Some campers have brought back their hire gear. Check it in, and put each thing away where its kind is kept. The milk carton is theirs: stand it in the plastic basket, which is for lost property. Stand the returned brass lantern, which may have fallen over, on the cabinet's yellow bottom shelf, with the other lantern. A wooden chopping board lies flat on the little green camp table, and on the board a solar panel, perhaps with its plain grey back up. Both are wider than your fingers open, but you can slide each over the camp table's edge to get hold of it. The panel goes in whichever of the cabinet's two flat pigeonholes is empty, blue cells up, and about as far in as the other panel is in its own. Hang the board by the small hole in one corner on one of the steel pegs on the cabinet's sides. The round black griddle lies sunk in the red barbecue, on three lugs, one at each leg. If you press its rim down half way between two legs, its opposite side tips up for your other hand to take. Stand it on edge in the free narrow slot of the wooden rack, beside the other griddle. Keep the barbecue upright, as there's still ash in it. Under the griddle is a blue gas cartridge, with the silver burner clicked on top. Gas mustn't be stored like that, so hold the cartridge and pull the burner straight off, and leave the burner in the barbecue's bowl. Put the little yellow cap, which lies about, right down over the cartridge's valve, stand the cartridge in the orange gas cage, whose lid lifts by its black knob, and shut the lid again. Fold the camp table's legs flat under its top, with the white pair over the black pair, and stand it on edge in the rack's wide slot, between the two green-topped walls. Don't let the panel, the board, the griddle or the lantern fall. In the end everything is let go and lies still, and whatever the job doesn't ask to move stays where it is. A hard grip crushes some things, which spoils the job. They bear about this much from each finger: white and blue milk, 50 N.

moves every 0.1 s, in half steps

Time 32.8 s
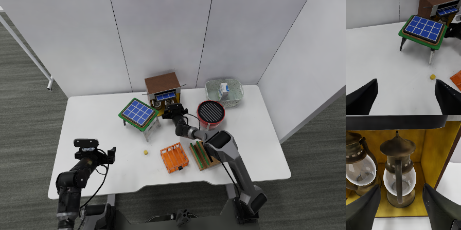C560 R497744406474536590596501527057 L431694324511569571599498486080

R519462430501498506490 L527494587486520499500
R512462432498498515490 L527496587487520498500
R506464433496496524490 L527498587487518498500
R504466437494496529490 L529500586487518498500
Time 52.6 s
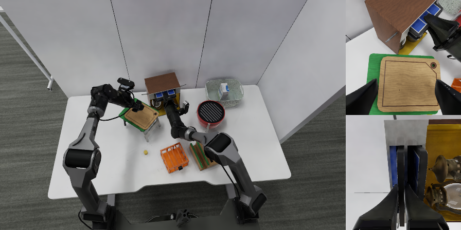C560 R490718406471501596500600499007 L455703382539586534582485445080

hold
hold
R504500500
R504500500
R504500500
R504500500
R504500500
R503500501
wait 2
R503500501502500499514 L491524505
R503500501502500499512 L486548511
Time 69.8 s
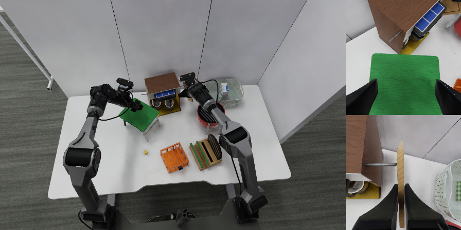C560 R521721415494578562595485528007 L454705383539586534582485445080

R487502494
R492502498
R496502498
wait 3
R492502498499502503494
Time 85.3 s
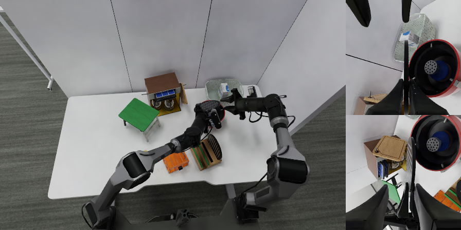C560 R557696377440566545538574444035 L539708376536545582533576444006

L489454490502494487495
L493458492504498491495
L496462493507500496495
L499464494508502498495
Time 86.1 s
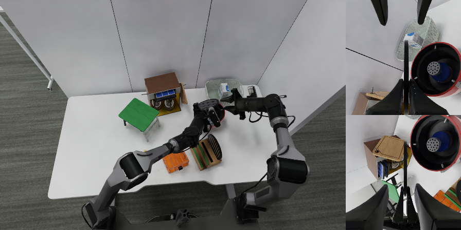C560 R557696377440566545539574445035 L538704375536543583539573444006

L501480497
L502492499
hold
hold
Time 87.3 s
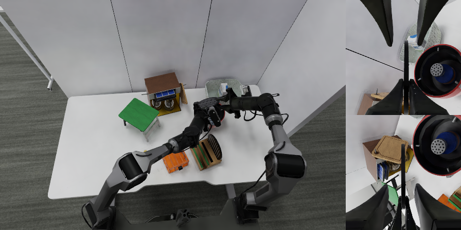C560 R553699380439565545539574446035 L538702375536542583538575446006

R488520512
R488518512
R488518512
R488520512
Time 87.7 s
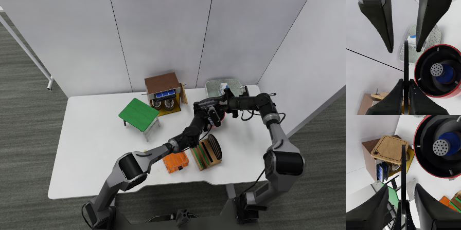C560 R551701382439565545539574446035 L538702375536542583538575446006

R488520512
R492516510
R494514506
R498510504
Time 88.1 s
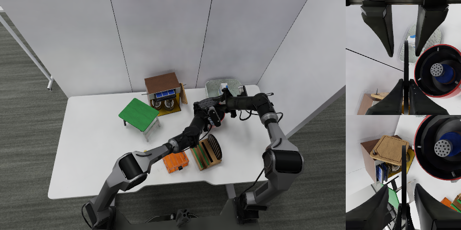C560 R550702383439565545539574446035 L538702375536542583538575446006

R499510503
R499510503
R499510503497502499465
R499508503497502499465
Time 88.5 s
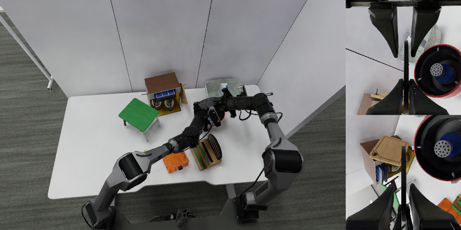C560 R549703383439565545539574446013 L538702375536542583538575446006

R500506500498500501480
R500502500498500501495
R500502500500500500495
R500502500500500500495
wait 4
L501500497500502500521
L501500497500502500521
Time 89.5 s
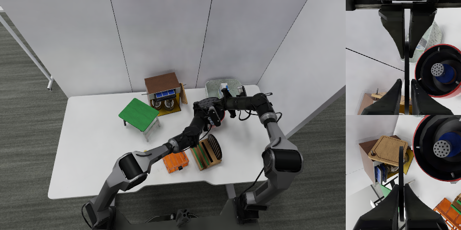C560 R549704383439566544539574445006 L538702375536542583538575446018

L502502499500502500514
R500490500 L497506502
R500486500 L495508503
R500488500 L495508503
R500488500 L495508503
R500488500 L485496476
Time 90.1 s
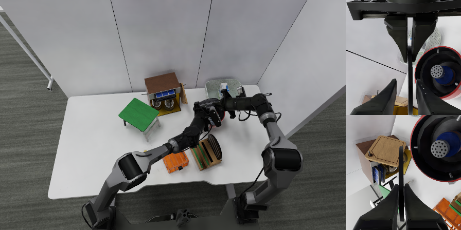C560 R549705383439566544540573444006 L538702374537541583538575446025

R500490500 L475482452
R500490500 L480480456
R500492500 L473472451494500494540
R501496502 L459472448488500491540
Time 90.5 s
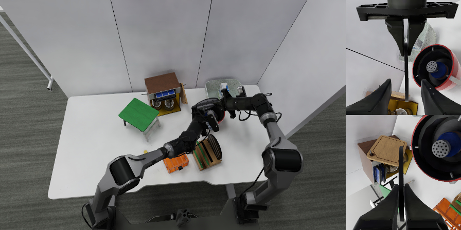C560 R549704383439566544540574445006 L534698367539542582537574444050

L458476450488500491537
L456486470480504482518
L456498489471508475506
L452510506468510466500
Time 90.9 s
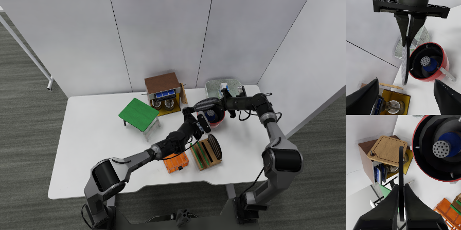C560 R549704383439566544540574445006 L527695362545547575542563435076

L449518517468508463500
L454526516472506458500
L457530514476502456500
L460534510481494453500
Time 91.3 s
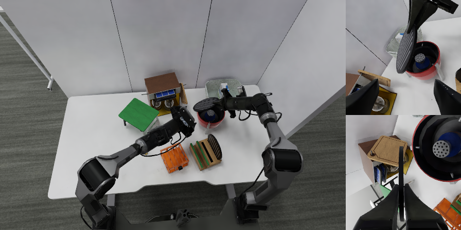C560 R549704383439566544540574445006 L518701364557548566552542425076

L465534507485490453500
L477520505493490465500
R496498481502494492495 L477520505498482466500
R493496462506488482495 L473524502499474463500
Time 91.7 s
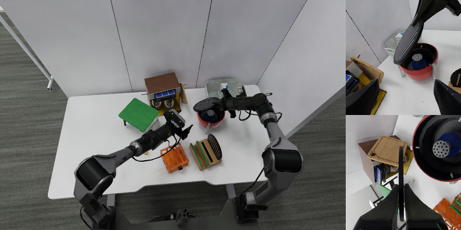C560 R549703382440566545541574446006 L514707364563540567562526426076

R490496441508480471495 L470530497500466462500
R488502426511476465495 L471534494500462462500
R491506419512472462495 L476538487502460468500
R492510418513470459495 L475542482501458471500
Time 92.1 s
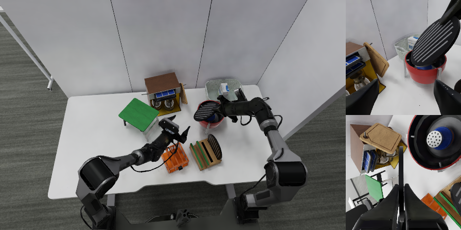C560 R547701370447574542563567460006 L509712361553526580581510443076

R495510423515470458495 L482530490501470483500
R497512425515470458495 L487516498500482493500
R499514428514468461495 L495508503499494498500
R501516432514468461495 L498508501
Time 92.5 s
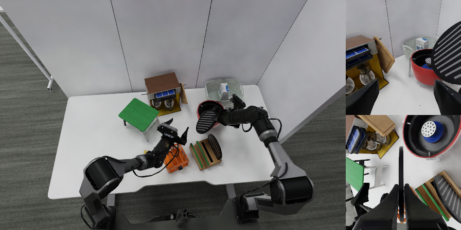C560 R545701358456580540581555478006 L508714360549524584585507448076

R502518438514468461495 L498508501
R503520440516468460495 L498508501
R505520446516466460495 L498508501
R508522451514466461495 L498506501
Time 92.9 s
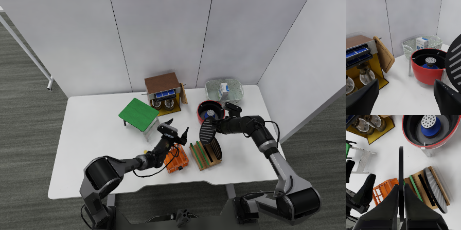C560 R544702349464585539591541496006 L508714360549525584585507448076

R507524458514464461495 L498506501
R507526461514464461495
R507528465511464460495
R507530470511464460495
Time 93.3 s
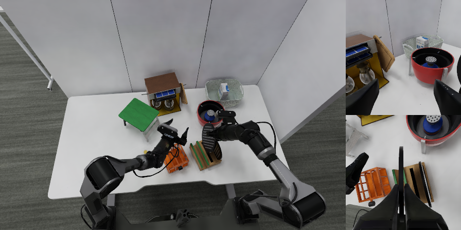C560 R544704342472588538596523517006 L507715360548525584585507449076

R509540476511466460495
R511546479511466460495
R511536491508476471495
R507532500507486481495
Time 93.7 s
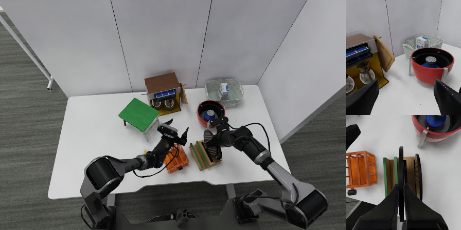C560 R544710338481591537594506533006 L507715360548525584586507449076

R503530505507492489495
R503532505506494491495
R503532505505496492495
R503528505503496493495
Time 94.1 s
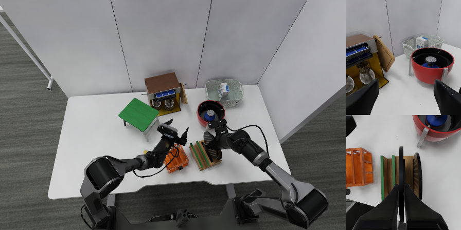C560 R544713338483591538594503535006 L507715360548525584586507449076

R501528506503498493495
R501528506503498493495
R501530506503496493495
R504526507503496493495
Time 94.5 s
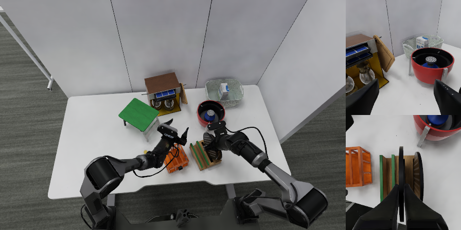C560 R544716337483591539594502535006 L507715360548525584586507449076

R504522507501496495495
R504516507501498495495
R502516508501498495495
R501514506501498495495
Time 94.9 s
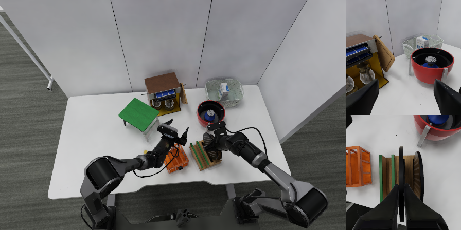C560 R544716338484591539593502536006 L507715360548525584586507449076

R503514505501498495495
R503512505
R502508503
hold
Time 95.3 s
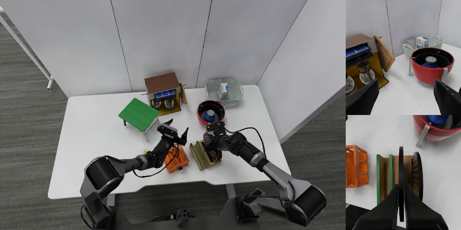C560 R544718338485591539593500536006 L507715360548525584586507449077

hold
hold
hold
R496506498
R493512497
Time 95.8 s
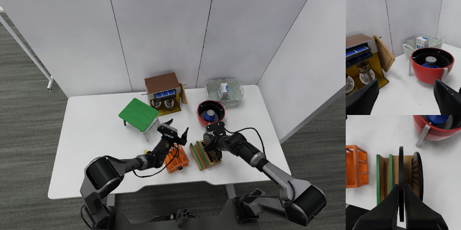C560 R544719338485591540593499536006 L507715360548525584586507449077

R495510499
R496504500
hold
R500506500
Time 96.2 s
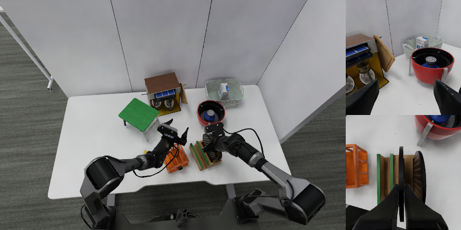C560 R544720338485591539593499536006 L507715360548525584586507449077

R501512502
R501510502
R501510502
R501512502
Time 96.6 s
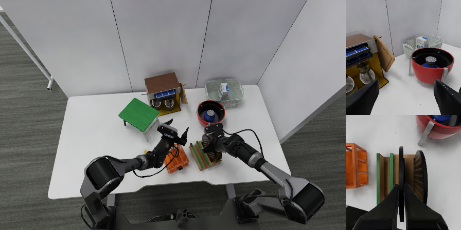C560 R543722338485591539593499537006 L507715360548525584586507449077

R500510500
R500506500
hold
hold
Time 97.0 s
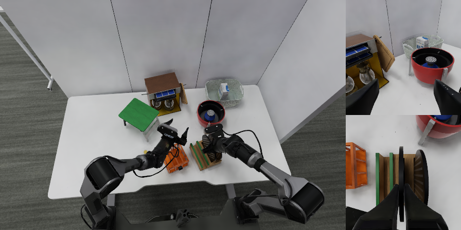C560 R543723338485591539593499537006 L507715360548525584586507449077

hold
R501508502
R501516502
R501522502
R501524502
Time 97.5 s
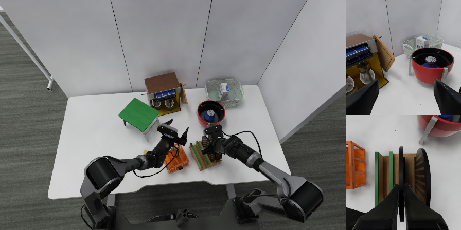C560 R543725338485591539593499537006 L507715360548525584586507449077

R501524502
R502524503
R502516503
R502506503
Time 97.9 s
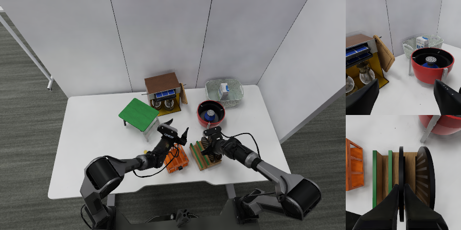C560 R543728338485591539593499537006 L507715360548525584586507449077

hold
hold
R503502501500502500515
R503502501500502500515
R503502501500502500511
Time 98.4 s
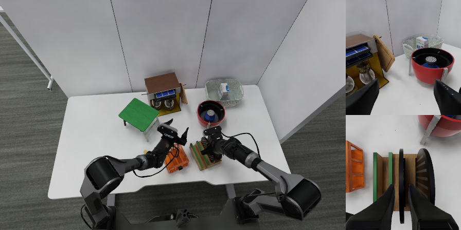C560 R543728339484590541593500537019 L507715360548525584586507449077

R505504497
R504504495
R504504495
R502504496
R502504496
R502504496
R505482485
R509460476
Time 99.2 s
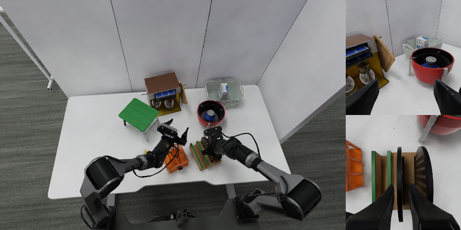C560 R544728338486591539593499536020 L507715360548525584586507449077

R512436477500498500537
R508418483502498503537
R507432519506496506522
R506454552509494506500
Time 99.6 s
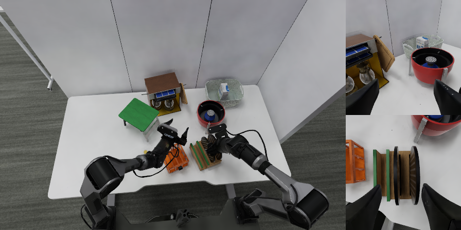C560 R547718337486591540593498536056 L507715360548525584586507449077

R505470562509494506500
R502484573510492505500
R500494582510492505500
R498498585511492507500
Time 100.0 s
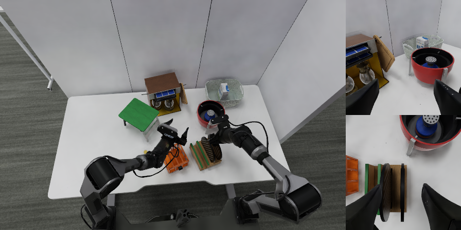C560 R549718348484589542592498539056 L507715360548525584586507449077

R500500589511494507500
R501502591511494507500
R502502588511494507500
R503504590513494506500
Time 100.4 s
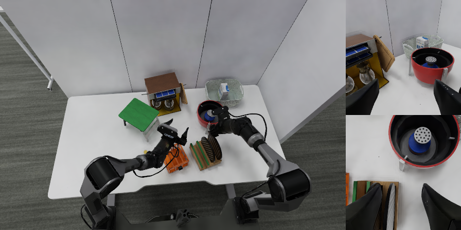C560 R551720361481588544591499541056 L507715360548525584586507449077

R503504590513494506500
R504504584513496506500
R501498563512496504500
R500496554512498504500
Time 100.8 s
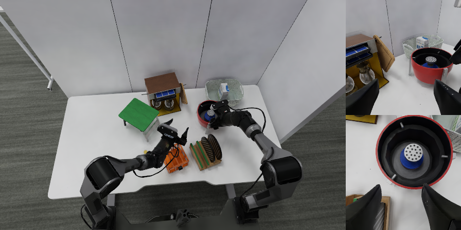C560 R552723372479586546590499543056 L507715360548525584586507449077

R500496549509498504500
R500496547509498504500
R500494542509498504500
R498492536509500504500
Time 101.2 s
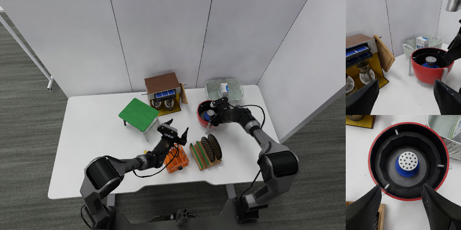C560 R553725377478585547590499544056 L507715360548525584586507449077

R499490533509500504500
R501490532509500504500
R501490532509500504500
R498490532508500502500
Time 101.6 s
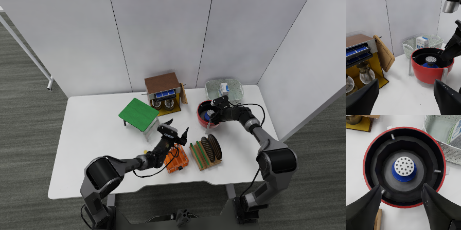C560 R554726380477585548590499545056 L507715360548525584586507449077

R498490527507500503500
R496488521507500503500
R498488515507500503500
R497486514507500503500
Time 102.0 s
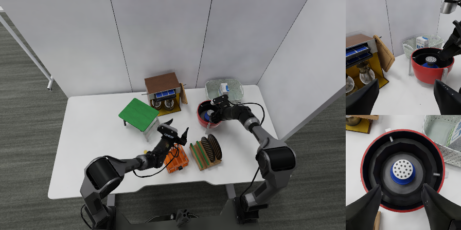C560 R554726381477584548589499545056 L507715360548525584586507449077

R497486514507500503500
R497486514507502503500
R497488511
R498494508
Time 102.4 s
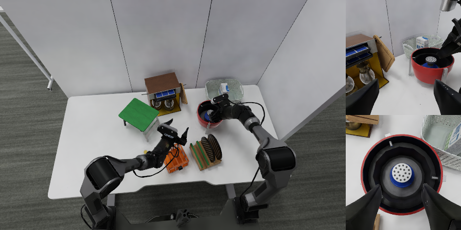C560 R553725383476583550590499545056 L507715360548525584586507449077

R499496503
hold
hold
hold
R493516511
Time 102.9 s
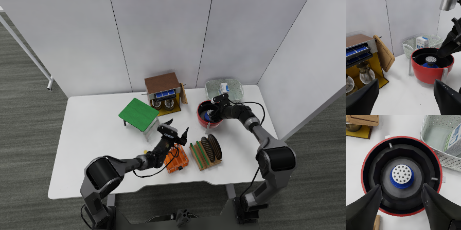C560 R553725383476583551590499544056 L507715360548525584586507449077

R486532520
R487528517
R487530517
R484526517
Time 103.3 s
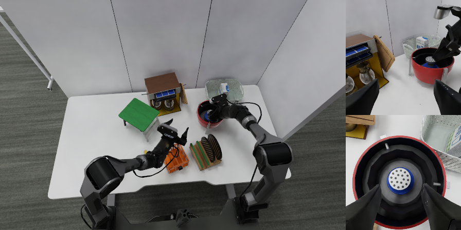C560 R552730387476583551590499543056 L507715360548525584586507449077

R485526518
R487522513
R487518510
R489516509
